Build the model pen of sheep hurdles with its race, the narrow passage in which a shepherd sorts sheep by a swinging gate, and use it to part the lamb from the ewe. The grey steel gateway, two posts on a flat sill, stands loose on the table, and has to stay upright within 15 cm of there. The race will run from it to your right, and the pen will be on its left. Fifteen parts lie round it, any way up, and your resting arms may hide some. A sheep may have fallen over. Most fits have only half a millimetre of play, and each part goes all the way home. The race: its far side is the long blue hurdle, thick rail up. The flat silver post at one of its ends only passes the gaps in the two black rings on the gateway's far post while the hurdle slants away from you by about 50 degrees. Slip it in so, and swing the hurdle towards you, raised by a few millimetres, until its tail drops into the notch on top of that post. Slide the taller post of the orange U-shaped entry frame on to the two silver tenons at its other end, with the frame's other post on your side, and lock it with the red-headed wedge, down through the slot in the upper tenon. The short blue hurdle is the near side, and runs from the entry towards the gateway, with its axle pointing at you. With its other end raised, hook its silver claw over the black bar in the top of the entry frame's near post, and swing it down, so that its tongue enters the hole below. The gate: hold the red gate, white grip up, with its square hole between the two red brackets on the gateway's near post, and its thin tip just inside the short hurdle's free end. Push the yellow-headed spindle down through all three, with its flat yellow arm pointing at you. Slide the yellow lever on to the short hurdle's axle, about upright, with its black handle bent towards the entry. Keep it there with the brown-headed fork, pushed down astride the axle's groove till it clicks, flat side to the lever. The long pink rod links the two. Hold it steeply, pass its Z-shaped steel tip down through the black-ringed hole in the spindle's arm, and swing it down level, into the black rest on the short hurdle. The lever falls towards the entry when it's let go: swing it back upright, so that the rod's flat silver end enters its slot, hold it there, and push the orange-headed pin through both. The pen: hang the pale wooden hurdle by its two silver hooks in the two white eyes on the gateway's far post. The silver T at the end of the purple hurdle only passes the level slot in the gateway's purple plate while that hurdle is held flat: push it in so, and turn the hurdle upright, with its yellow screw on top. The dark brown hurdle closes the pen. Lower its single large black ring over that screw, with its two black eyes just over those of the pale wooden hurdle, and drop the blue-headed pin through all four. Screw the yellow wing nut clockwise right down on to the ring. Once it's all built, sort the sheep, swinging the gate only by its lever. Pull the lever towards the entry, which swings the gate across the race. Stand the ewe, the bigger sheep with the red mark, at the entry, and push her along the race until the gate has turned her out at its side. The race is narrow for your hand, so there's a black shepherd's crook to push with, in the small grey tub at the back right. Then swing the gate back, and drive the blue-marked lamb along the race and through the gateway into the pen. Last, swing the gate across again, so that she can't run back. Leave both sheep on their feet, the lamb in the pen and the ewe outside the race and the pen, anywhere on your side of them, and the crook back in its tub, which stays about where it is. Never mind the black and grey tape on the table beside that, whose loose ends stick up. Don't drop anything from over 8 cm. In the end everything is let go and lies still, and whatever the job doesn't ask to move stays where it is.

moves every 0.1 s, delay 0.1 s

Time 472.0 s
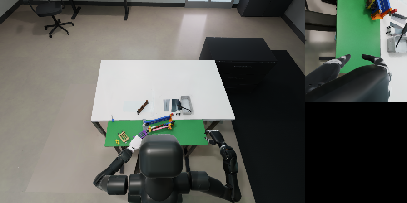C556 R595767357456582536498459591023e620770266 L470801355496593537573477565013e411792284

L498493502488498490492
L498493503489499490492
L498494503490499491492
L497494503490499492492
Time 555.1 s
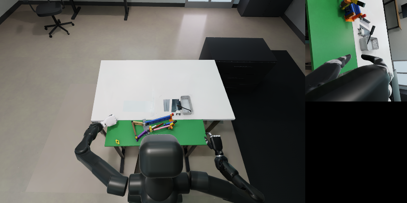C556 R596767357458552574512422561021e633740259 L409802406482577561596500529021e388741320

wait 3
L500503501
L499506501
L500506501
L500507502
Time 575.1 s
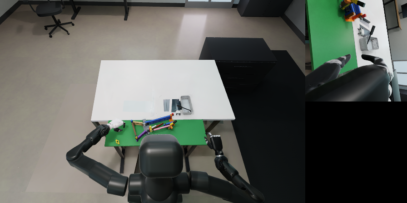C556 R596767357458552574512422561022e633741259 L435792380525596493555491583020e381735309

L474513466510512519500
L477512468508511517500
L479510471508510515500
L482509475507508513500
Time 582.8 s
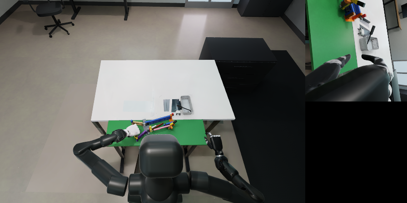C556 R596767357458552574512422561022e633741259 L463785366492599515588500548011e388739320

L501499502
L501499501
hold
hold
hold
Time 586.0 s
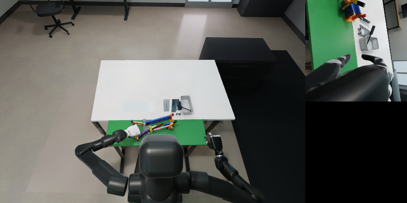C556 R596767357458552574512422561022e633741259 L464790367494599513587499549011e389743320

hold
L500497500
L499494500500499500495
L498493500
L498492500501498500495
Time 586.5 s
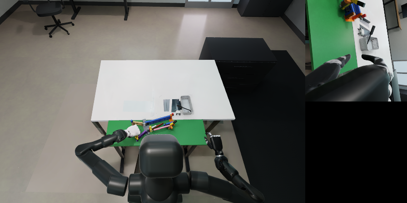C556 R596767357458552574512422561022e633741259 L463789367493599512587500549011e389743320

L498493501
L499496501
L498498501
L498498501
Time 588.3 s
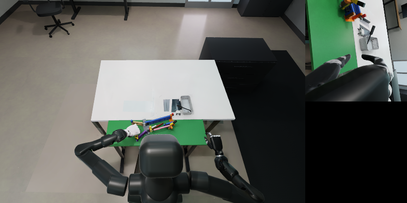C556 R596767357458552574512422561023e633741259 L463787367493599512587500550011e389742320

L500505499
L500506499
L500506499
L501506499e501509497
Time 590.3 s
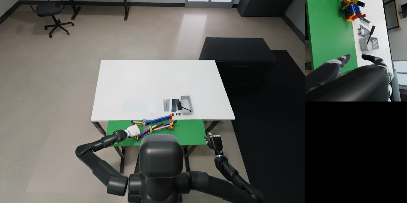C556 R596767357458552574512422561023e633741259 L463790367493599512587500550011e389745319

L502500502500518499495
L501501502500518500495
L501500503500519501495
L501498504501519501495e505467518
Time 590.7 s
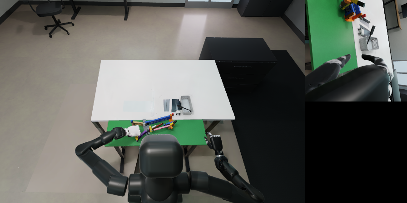C556 R596767357458552574512422561023e633741259 L465791367497599513597499524011e390741322

L502498504501519501495e511437528
L499497506502519503495
L498495507503521503495
L500495506503523504495e547427538
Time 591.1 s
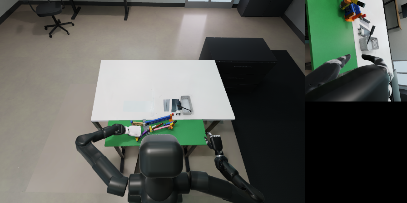C556 R596767357458552574512422561023e633741259 L467791366504599513600496499011e395724330

L501494506503524504495
L501494506503524504495
L502495505502522504495
L504496502501521503495
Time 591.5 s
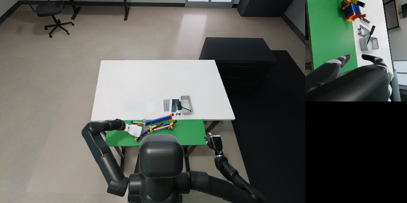C556 R596767357458552574512422561023e633741259 L467791367507599513595497470011e410706342

L505498500501521502495
L505499501502521501495
L504500499500520501495
L504500498499519501495
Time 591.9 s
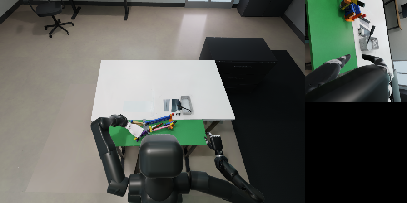C556 R596767357458552574512422561023e633741259 L469791367510599512583498444011e423703348

L503500499500512501495
L502500500500504501495
hold
hold
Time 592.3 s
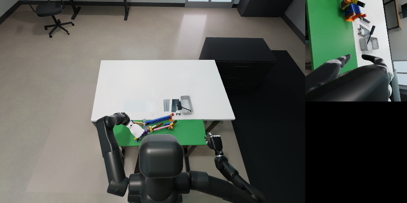C556 R596767357458552574512422561023e633741259 L469791366510599510574499433011e428703350

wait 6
L500500500500500500540
L500500500500500500540
L500500500500500500536
L500501500500500500517
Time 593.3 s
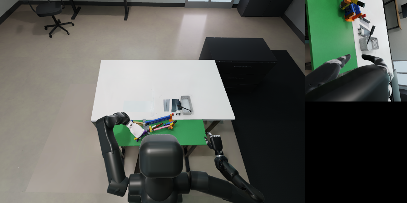C556 R596767357458552574512422561023e633741259 L469791366510599510574499433041e428703350

L500501500500500500509
hold
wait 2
L500492499
L500483498
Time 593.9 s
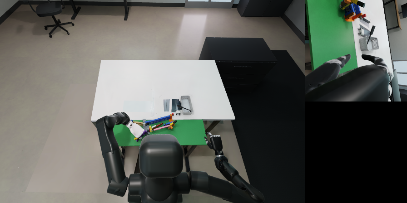C556 R596767357458552574512422561023e633741259 L469790366510599510574499433051e428702350

L499477499
L498476500
L498485500
L500493500
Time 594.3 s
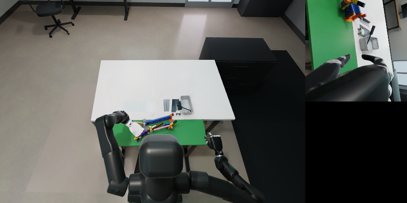C556 R596767357458552574512422561023e633741259 L469784366510599510574499432051e429697349

L500498500
hold
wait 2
L506493493496499494500
L512486485494499489500
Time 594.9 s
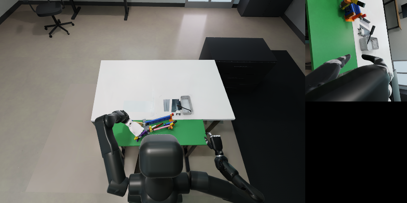C556 R596767357458552574512422561023e633741259 L469782365511599510574498433051e429696348

L518482478491498484500
L523482473488498482500
L529484470487496479500
L532486469485495478500
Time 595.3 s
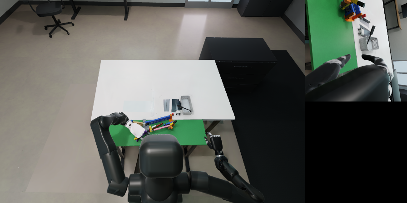C556 R596767357458552574512422561023e633741259 L476776359528596501573479435051e424697346

L532488470484494477500
L531489470483494477500
L528487474483492478500
L527484477483491479500
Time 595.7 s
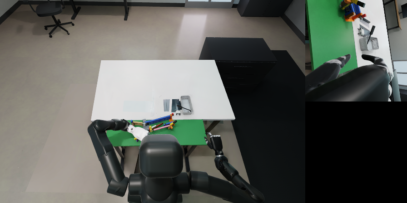C556 R596767357458552574512422561023e633741259 L491769346560579485564442450051e415710345

L523478481483491479500
L522473484483491479500
L518472490483489480500
L515473493482489482500e485539488
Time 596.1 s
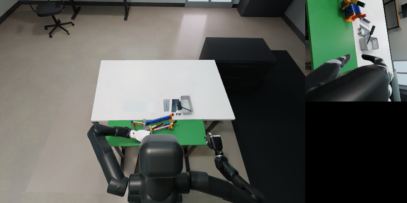C556 R596767357458552574512422561023e633741259 L500759341581554480549417474051e410722344

L510472499482489482500e484542485
L506473503482487482500
L504477506481486483500
L503479507481488484500e493542484
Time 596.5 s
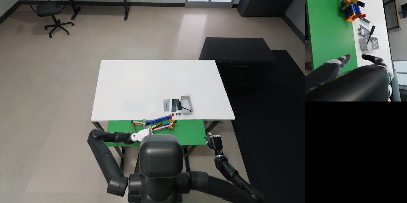C556 R596767357458552574512422561023e633741259 L505747342595528485528404502051e406735339

L498480511482488484500e492545480
L494483514481486483500
L491489517480486485500
L490492517480487486500
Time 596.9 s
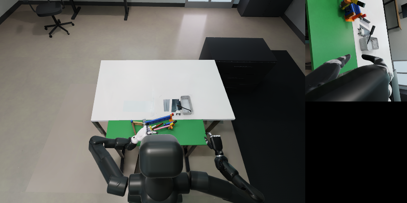C556 R596767357458552574512422561023e633741259 L503739347600504500504404529051e404749333

L486495519480486486500e499545472
L483497519480486486500e501550467
L478507520478485486500
L478512519479486487500
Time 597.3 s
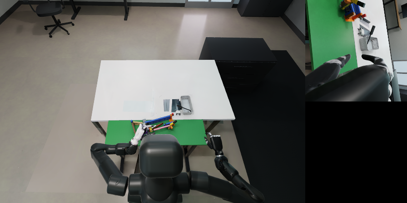C556 R596767357458552574512422561023e633741259 L498735355598489518482414548051e404761326

L476515518480485487500e508541466
L473518518480485488500e510544460
L471527515477485487500
L471532513477486488500
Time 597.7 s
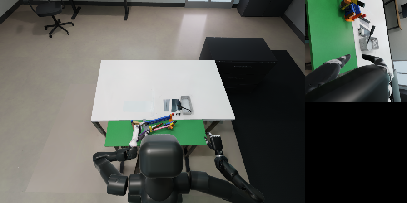C556 R596767357458552574512422561023e633741259 L487741364588482544455438564051e407776314

L471535508479486488500
L469538506480485489500e521538448
L471545501478485489500e525537444
L473550497478486489500
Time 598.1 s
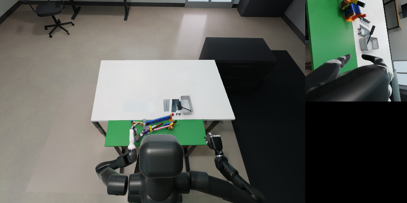C556 R596767357458552574512422561023e633741259 L477752368576483562437460567051e412787301

L475554492479486490500
L475558489479484491500
L485554487481487493500
L494547486485490494500
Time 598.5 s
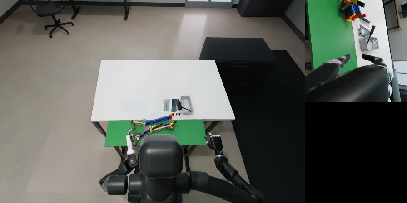C556 R596767357458552574512422561023e633741259 L468770366562491578422486561051e420796282

L499534490490494496500
L500526494494496498500
L499514498e512504485
L499506499e509503489
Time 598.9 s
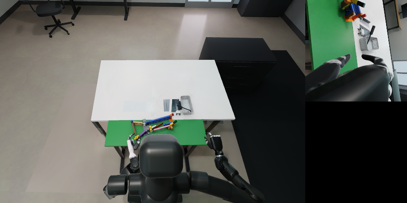C556 R596767357458552574512422561023e633741259 L467784362555500583417500555051e427800272

L499502499
hold
hold
hold
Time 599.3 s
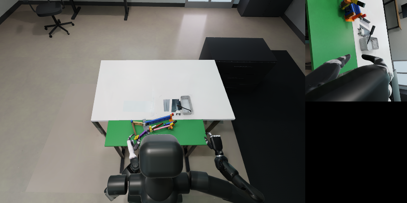C556 R596767357458552574512422561023e633741259 L466786362554500584416501554051e429800269

hold
hold
L500504500
L500508500
L500510500
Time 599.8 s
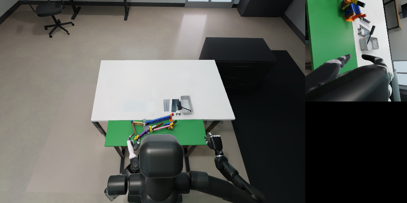C556 R596767357458552574512422561023e633741259 L466786362554501584416500554051e430801268

L500507500e514503483
L500506499e519503480
L498509498500499499500
L500511498
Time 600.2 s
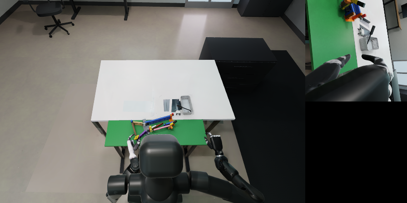C556 R596767357458552574512422561023e633741259 L466788362555500584416499555051e434801264

L499508499e513501488
L499505500500500500460e513501490
L499504499499499499460
L500502499499500499468
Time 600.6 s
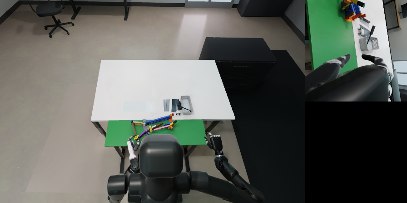C556 R596767357458552574512422561023e633741259 L466791362555500584416499555030e437802261

L500500500500500500480
L500500500500500500480
L500500500500500500480
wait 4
L500499500500507499490
L500498500500515499490
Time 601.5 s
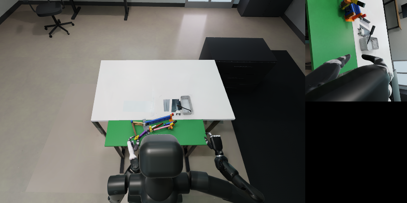C556 R596767357458552574512422561023e633741259 L466791362556500583417500556025e435801261

L498500500500519501490
L496502501500519502490
L496502501500519502490
L500500500500500500490
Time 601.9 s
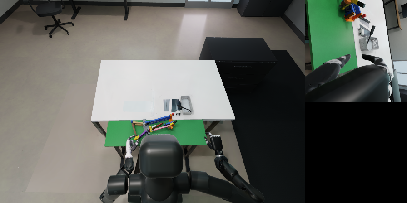C556 R596767357458552574512422561023e633741259 L467791361572499569431502572025e424798262

L500500500500500500490
L506501498499503497490
L501501499500504500490
hold
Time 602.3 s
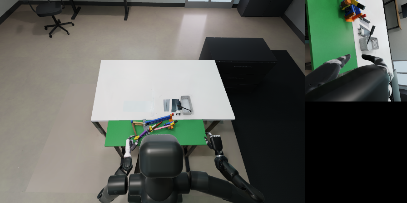C556 R596767357458552574512422561023e633741259 L467791361576498565435502576024e420797263

hold
hold
hold
L500500500500507502490
L499500500500514503490
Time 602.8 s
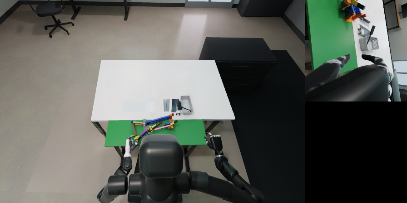C556 R596767357458552574512422561023e633741259 L467791361578498563437502578024e419796263

L497500501501518504490
L497500501501518503490
L497501501500518502490
L496501501500517502490
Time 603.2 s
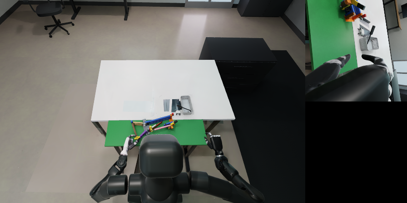C556 R596767357458552574512422561023e633741259 L467791361589499546454501589024e409791267

L496501501501517502490
L496501502501517502490
L496501502501518502490e480482523
L496500502501518502490
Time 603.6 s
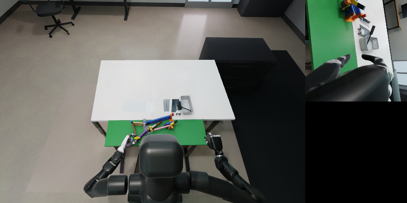C556 R596767357458552574512422561023e633741259 L467791361597499523477501597024e400785273

L498500501500511502490
L500500501500504502490
hold
hold
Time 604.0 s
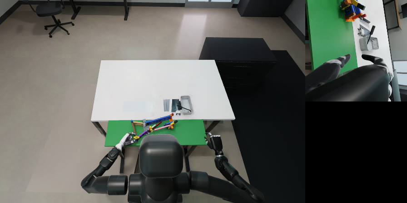C556 R596767357458552574512422561023e633741259 L466791362600500508492500600024e395780280

L501501498
L501501498
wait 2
L501500499500507499490
L500500500500514499490
L499500502500517500490
L498500504500517501490
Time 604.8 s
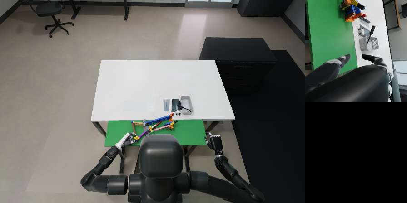C556 R596767357458552574512422561023e633741259 L467791360600499494506501600024e395779283

L498499505501516501490e506499523
L498499506502516501490e510502524
L498499506501516499490
L499499507500516499490
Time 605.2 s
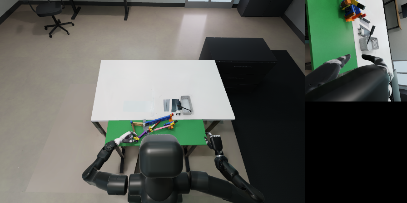C556 R596767357458552574512422561023e633741259 L466792360596499472528501596024e395778291

L499498507501516500490
L500498506501516501490e517502530
L502498505501510500490e514504518
L504498505
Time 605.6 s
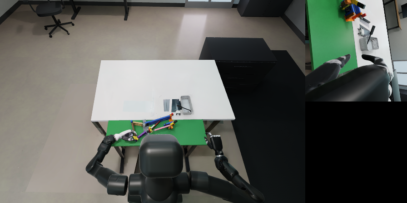C556 R596767357458552574512422561023e633741259 L464791361586499449551501586024e399777302

L503500503
L502500503
L502499503
L502499502
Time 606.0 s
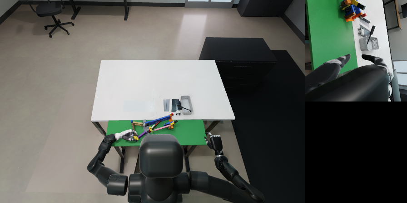C556 R596767357458552574512422561023e633741259 L465792361585499447553501585024e401777304

L501499502
L501500502
hold
hold
hold
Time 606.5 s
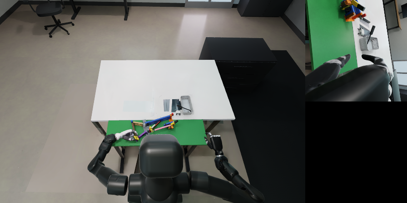C556 R596767357458552574512422561023e633741259 L466792361585498448552500585024e401778304

hold
L500500500500499501538
L499500500500499501538
L499500499500500500526
L499500498500501500506
hold
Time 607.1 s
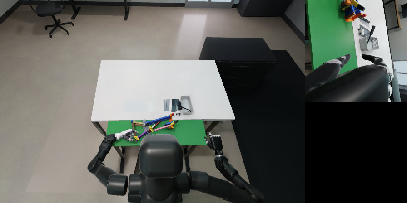C556 R596767357458552574512422561023e633741259 L466792362586499449551500586050e401778304

hold
hold
L498502500500490500500
L496503500500480501500
L495505495499473501500
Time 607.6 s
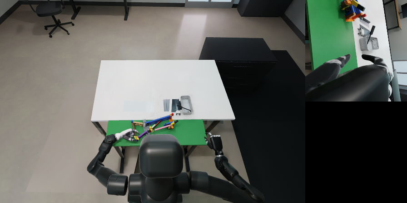C556 R596767357458552574512422561023e633741259 L466791363588499453547499588051e401778303

L496506491498470501500e498518438
L498506489498468500500e507521436
L501505489498467498500
L503505488498468498500
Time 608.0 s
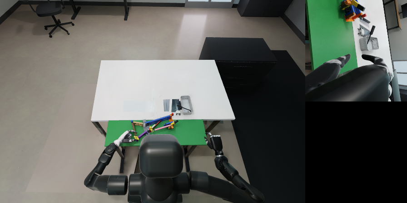C556 R596767357458552574512422561023e633741259 L464791364600502499501499600051e400784281

L504503489499468498500
L504501491499468497500
L506501491499468496500
L506500493500471496500
